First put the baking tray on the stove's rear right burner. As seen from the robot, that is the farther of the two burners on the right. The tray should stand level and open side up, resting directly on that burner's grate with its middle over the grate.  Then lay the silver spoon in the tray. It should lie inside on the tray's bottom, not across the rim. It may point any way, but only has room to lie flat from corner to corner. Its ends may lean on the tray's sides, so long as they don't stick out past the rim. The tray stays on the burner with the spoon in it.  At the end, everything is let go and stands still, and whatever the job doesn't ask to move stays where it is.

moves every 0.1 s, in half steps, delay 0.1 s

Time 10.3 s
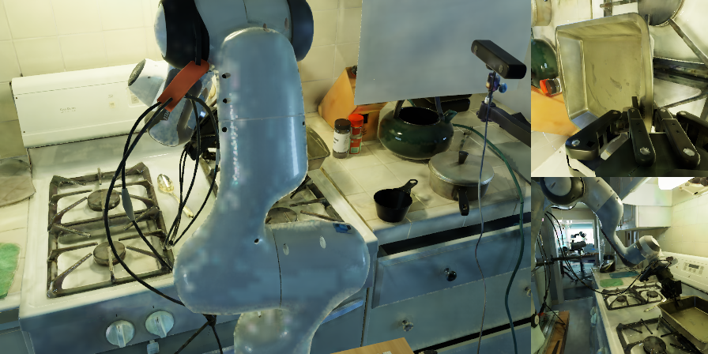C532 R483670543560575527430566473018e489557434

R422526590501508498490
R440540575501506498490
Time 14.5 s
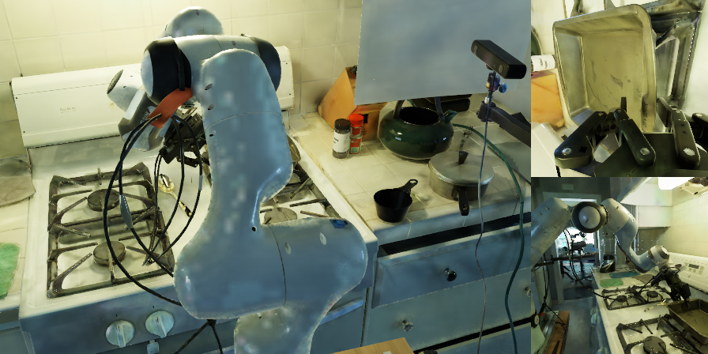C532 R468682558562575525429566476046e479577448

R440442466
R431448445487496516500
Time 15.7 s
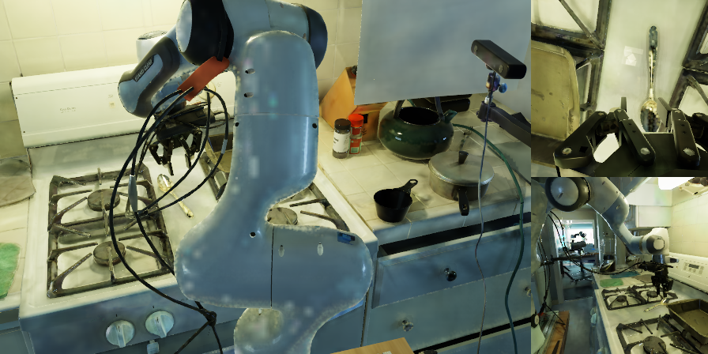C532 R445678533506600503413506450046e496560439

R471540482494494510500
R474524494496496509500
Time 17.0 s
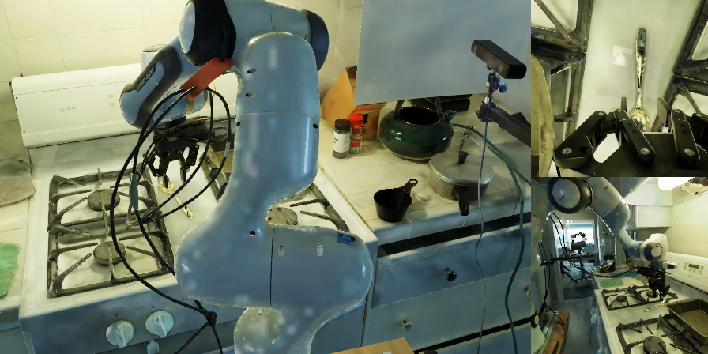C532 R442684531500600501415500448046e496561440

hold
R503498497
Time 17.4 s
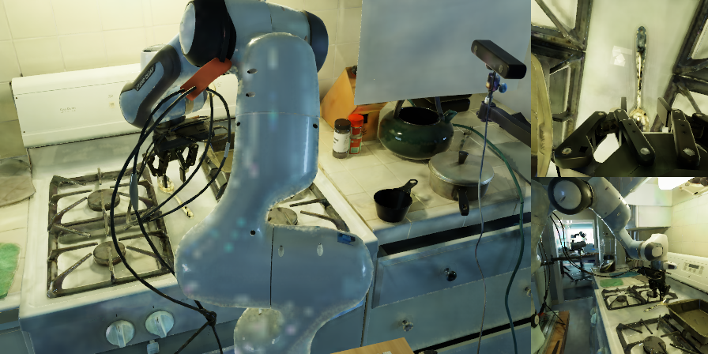C532 R441684531500600500415500448046e496562441

hold
hold
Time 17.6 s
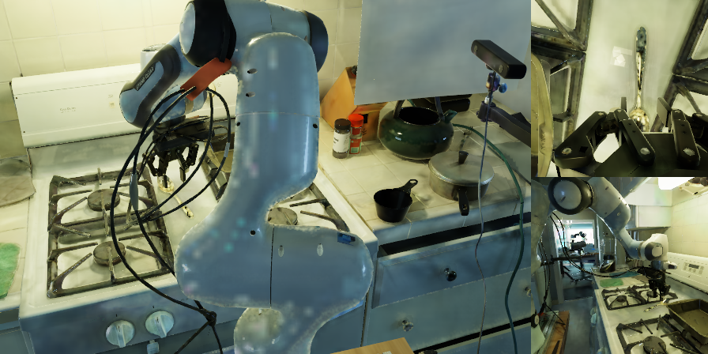C532 R442684531500600500415500448046e496562441

R501510498500500500493
R501522498502500501493
R499540497502500501489
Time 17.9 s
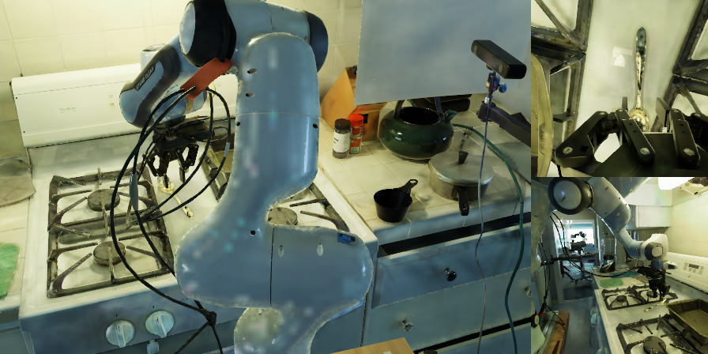C532 R442684530500600499415500448041e496562441

R499556497502500501494
R500560500504500500491
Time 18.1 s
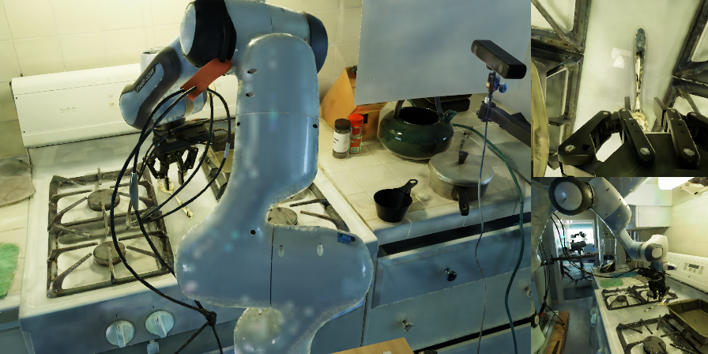C532 R441686530500600498415499448035e496563442

R503558503505500498495
R506544507507500498495
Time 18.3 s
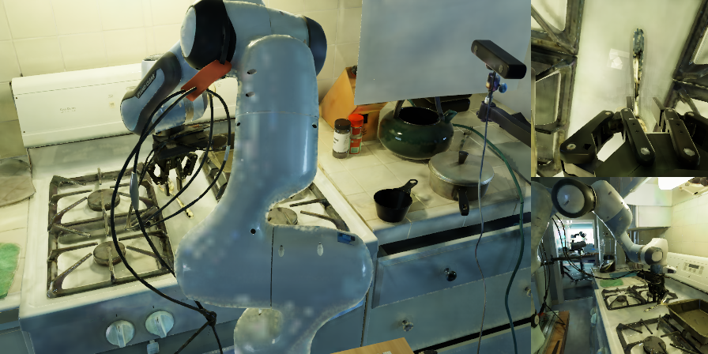C532 R441690529499600497415498447030e496564443

R507532509508500497500
R508518512508500497500
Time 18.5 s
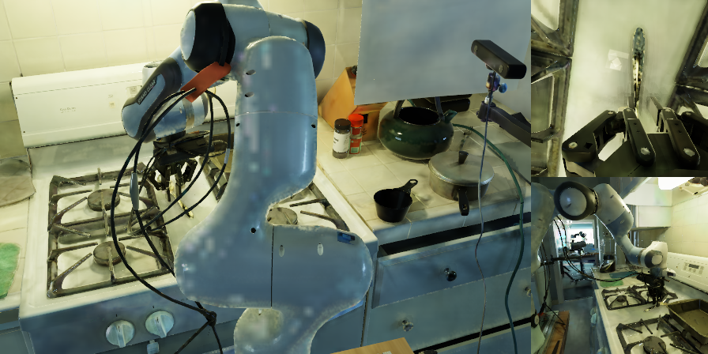C532 R441694528499600497415497447027e496566444

R508510512508500497500
R506506513508500497500
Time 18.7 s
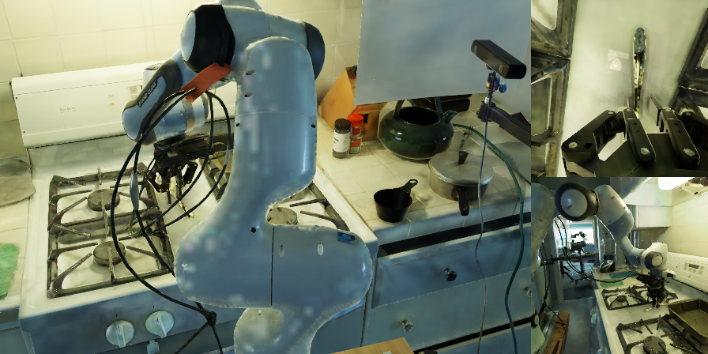C532 R441695528499600496415497447027e496566445

R506506513508500497500
R508506514508500497500
R508506514508500497500
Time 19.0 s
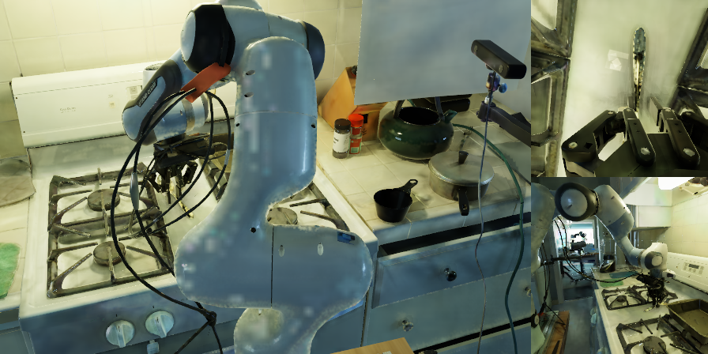C532 R441695528499600497415497447027e496566445

R506506511507502498472
R504506506505502498472
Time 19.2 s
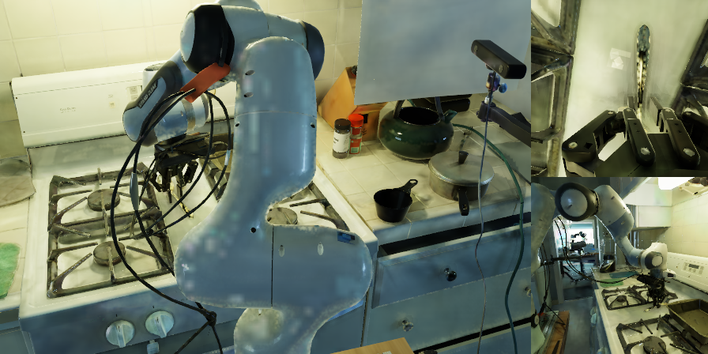C532 R441695529500600498416499446026e495566445

R503506499503502499476
R500506494500502500487
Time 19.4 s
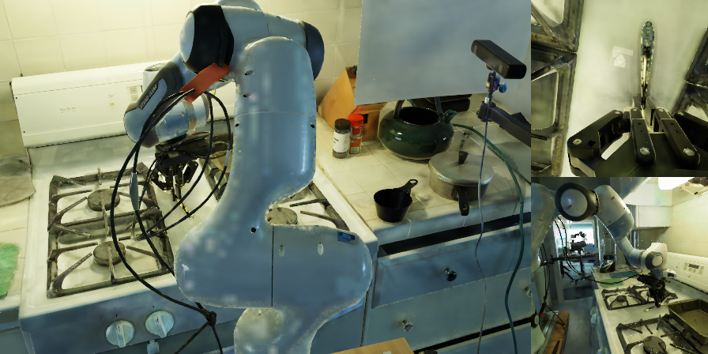C532 R442695531500600500415500447010e495566445

R498506493500502500494
R499506491500502500494
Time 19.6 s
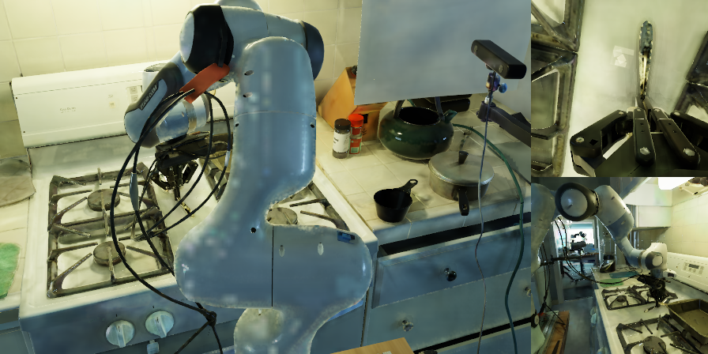C532 R442695531500600500415500447006e495566445

R497506490500500500494
R499506491
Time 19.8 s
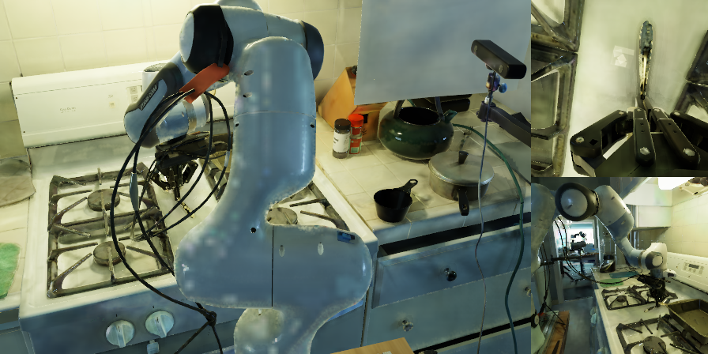C532 R442695531500600501415501447006e495566445

R499506491
R499506491
R499506491
R499494491
R499482491
R499456491
R501430492
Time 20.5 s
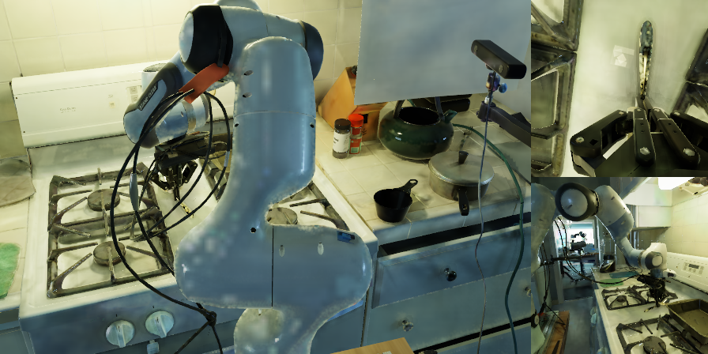C532 R441695531500600501415501447006e495566445

R501406492
R503390486
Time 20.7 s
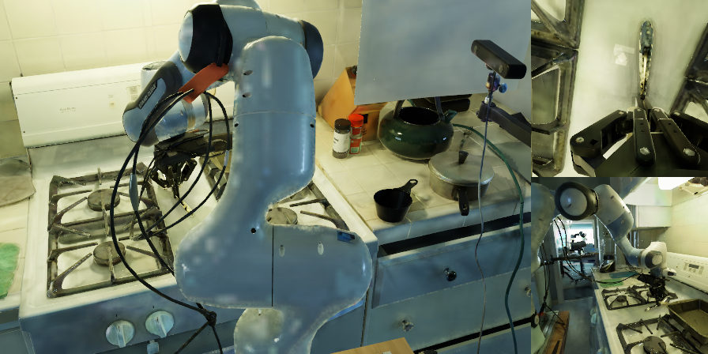C532 R441692532500600502415501447006e495565444

R505398483
R505412481493500502494
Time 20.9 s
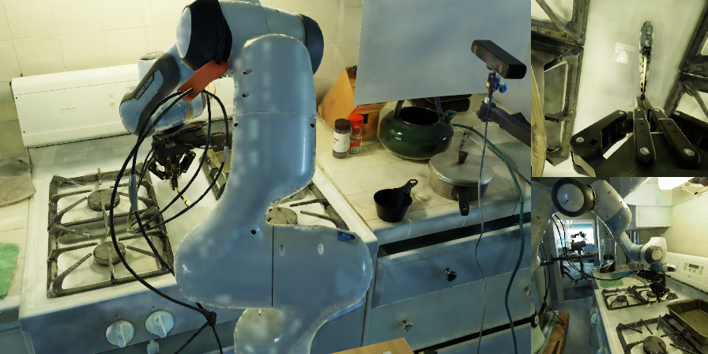C532 R441686532501600503415502448006e495563441

R508438480493498502494
R508460480492496503494
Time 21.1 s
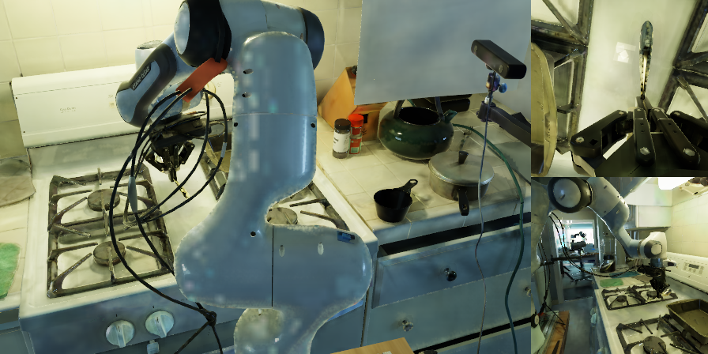C532 R441681532501600503414503449006e495560439

R505474481492496503494
R506480479492496503494
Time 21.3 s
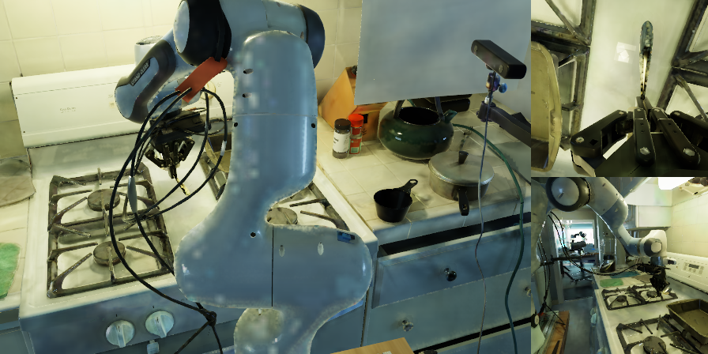C532 R441679532501600504414503449006e495560438

R505482481492496503494
R504480480492496503494
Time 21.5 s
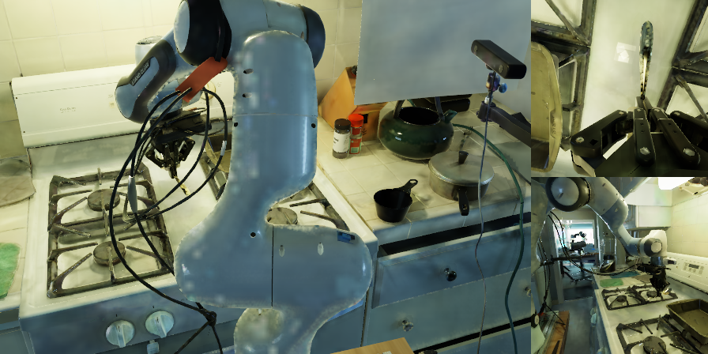C532 R441679532501600503414503449006e495560438

R504480484495496502494
R504484489
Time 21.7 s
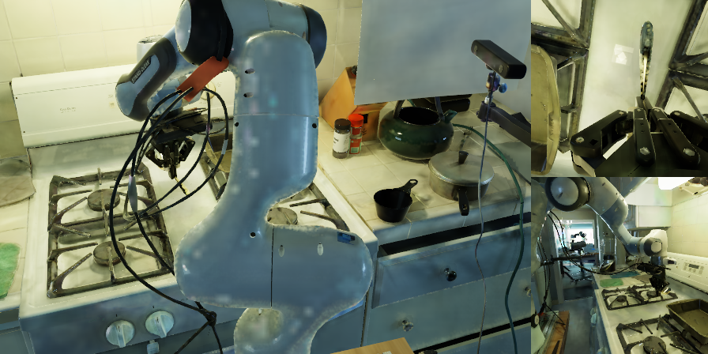C532 R441678531500600501415501448006e496559438

R503490493
R502496494
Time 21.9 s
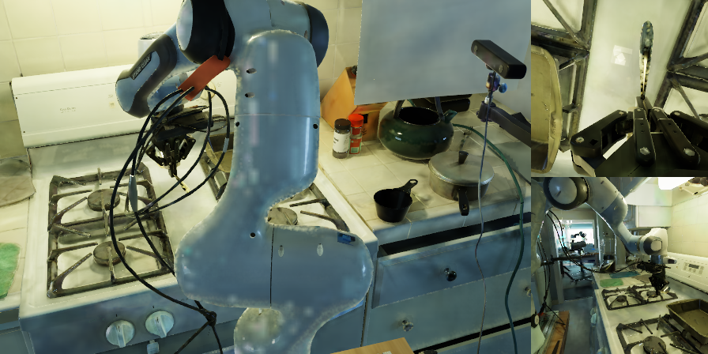C532 R441677530500600500415500447006e496558437

hold
hold
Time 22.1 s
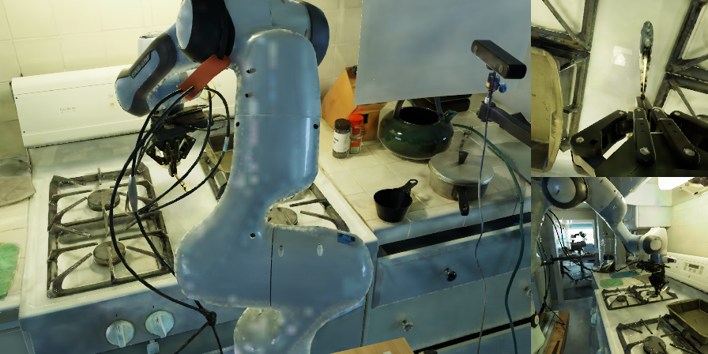C532 R442676530500600500415500447006e496558437

hold
R499502504
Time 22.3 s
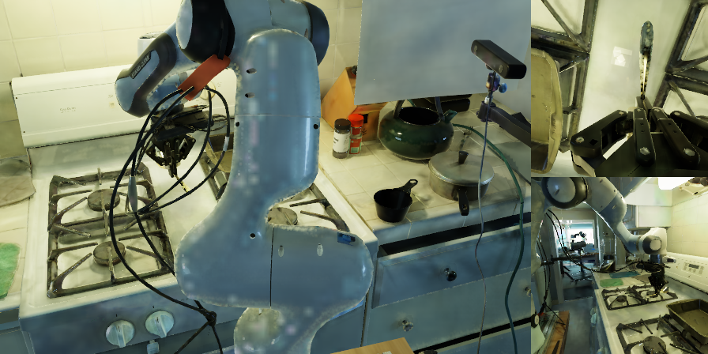C532 R442676529500600500415500447006e496558437

R499502504
R499502504
R499502504
R499502504
R499502504
R499502504
R499502504
R499502504
R499502504
R499502504
R499502504
R508492512500496500494
R519484518500492500494
R542466536500482500494
R562450550500474500494
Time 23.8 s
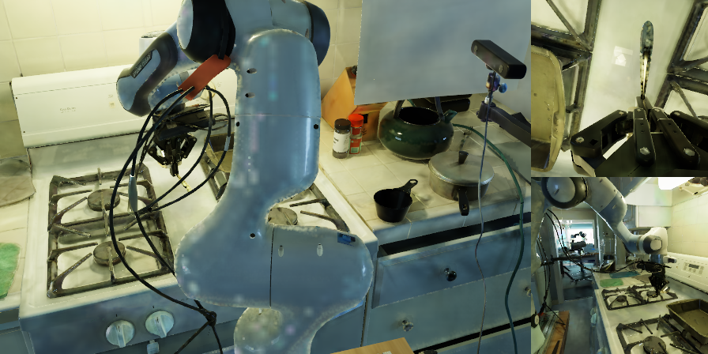C532 R443676531500600501416500445006e497558437

R593444569498466499494
R612442581496458499494
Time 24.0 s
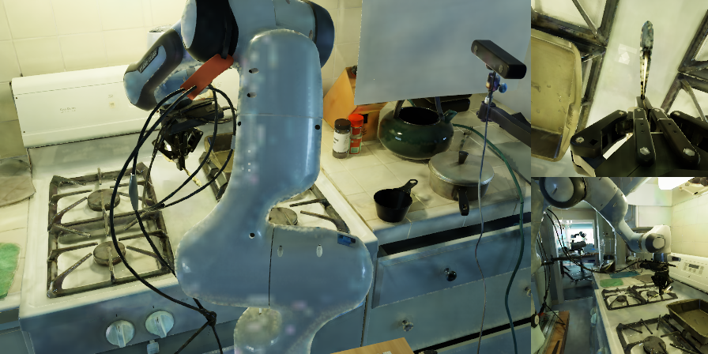C532 R448673535500600502420501440006e499558437

R626456590496454500494
R627474597496452500494
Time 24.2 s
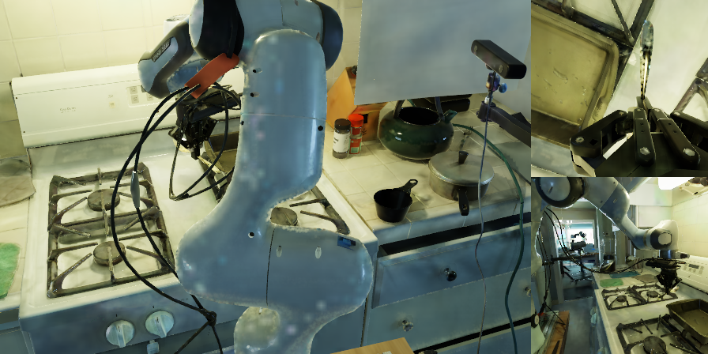C532 R458668541501600502427502432006e502558437

R618494598495452502494
R612508598495454502494
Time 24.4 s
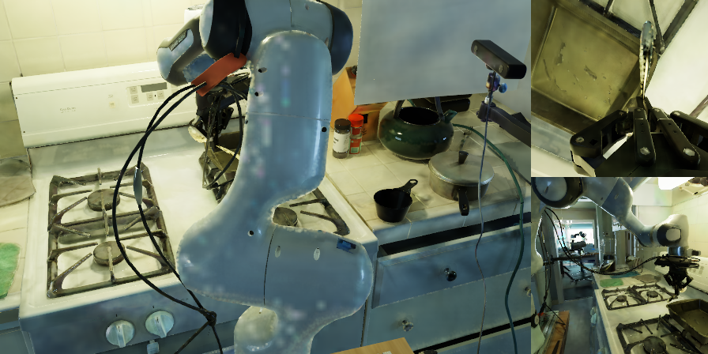C532 R469665548501600503435503424006e505559439

R595528591495458502494
R585544585496462500494
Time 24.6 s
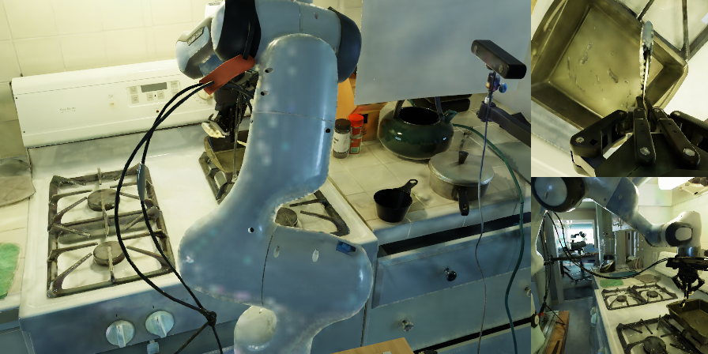C532 R478665554500600502444502417006e509563442

R562568565496474499494
R542584551497484497494
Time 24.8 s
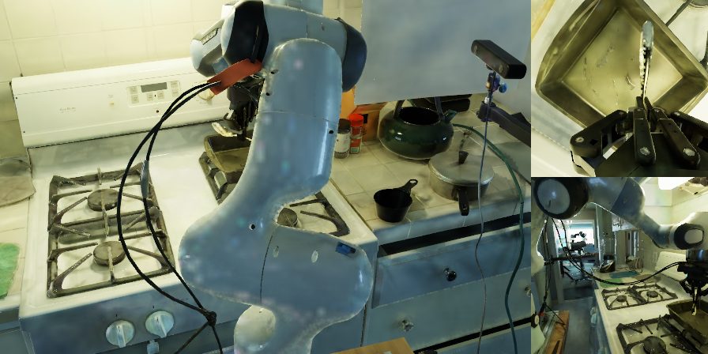C532 R484668559498600502452501412006e511567446

R522588532497492497494
R509584525500494496494
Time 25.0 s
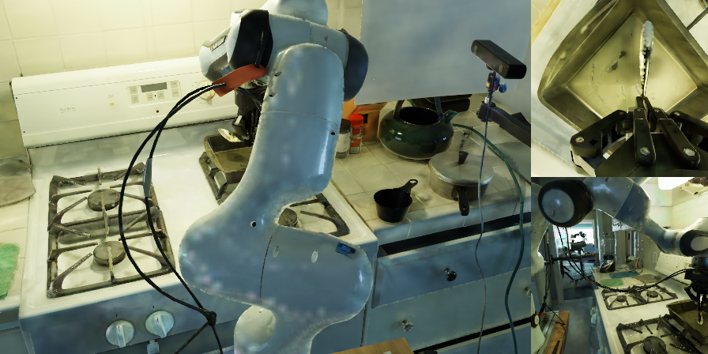C532 R487674562498600500454499411006e512572449

R505568521502496494494
R503556520502496494494
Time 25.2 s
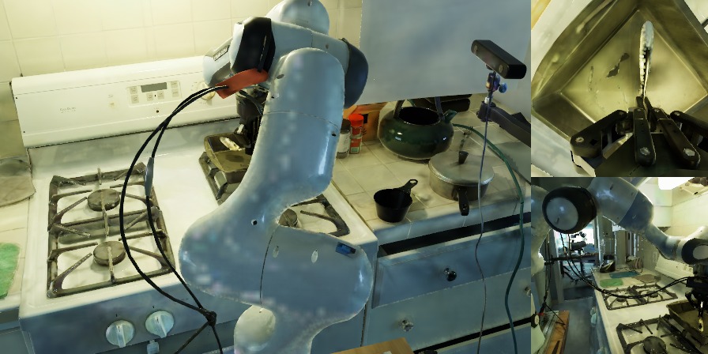C532 R488681562497600499455498411006e513575451

R503538519502496494494
R506526517502498494494
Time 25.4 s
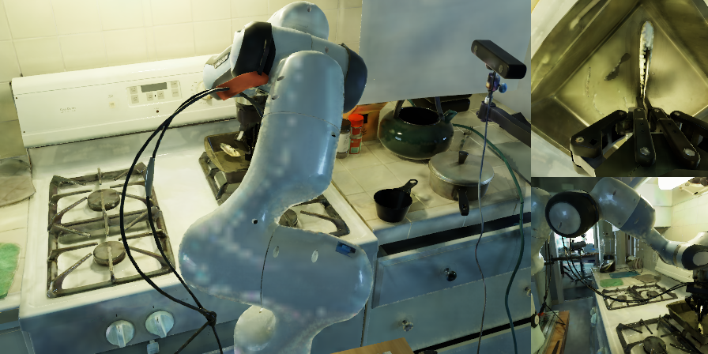C532 R488685562497600499455498411006e513578452

R508514518503498493494
R508508518503498493494
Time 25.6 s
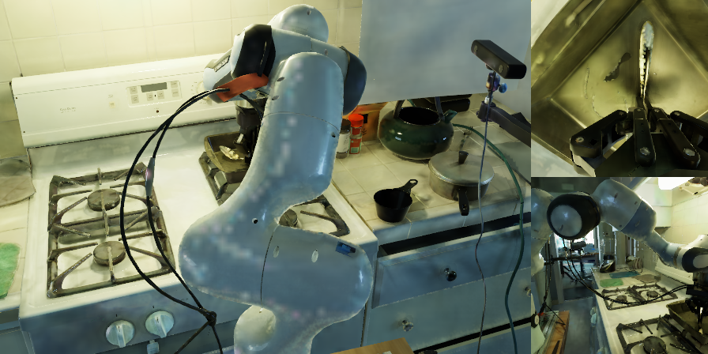C532 R487687562497600499455497411006e513579453

R507504516503498493494
R507506516502498494494
